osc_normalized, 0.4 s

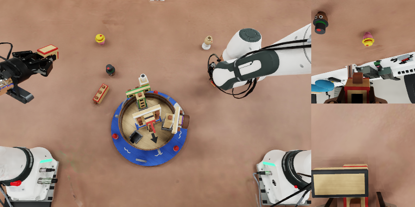R 404 -295 14, 0 0 -100, -76 -65 0, 55. L 379 401 273, 77 -34 -54, 45 89 9, 32. Camera 0 1 849, 32 1 -95, 1 -100 0

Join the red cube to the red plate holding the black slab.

[-0.001, 0.002, 0.000, 0.000, 0.000, 0.000, 0.70, 0.014, -0.123, 0.043, -0.108, 0.024, 0.092, 0.99]
